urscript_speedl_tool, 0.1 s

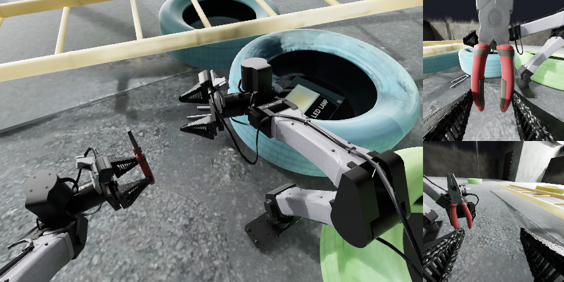R -65 418 395, -99 10 -12, -12 -4 99, 94. L -164 486 274, 86 1 51, 51 -2 -86, 63. Camera 709, 0 80 60, 100 0 0

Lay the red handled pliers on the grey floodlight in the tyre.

speedl(in_tool([-0.042, -0.102, 0.145, 0.74, 0.10, 0.14]), a=5) # right
rq_move(0) # right
speedl(in_tool([0.000, 0.000, 0.000, 0.00, 0.00, 0.00]), a=5) # left
rq_move(195) # left
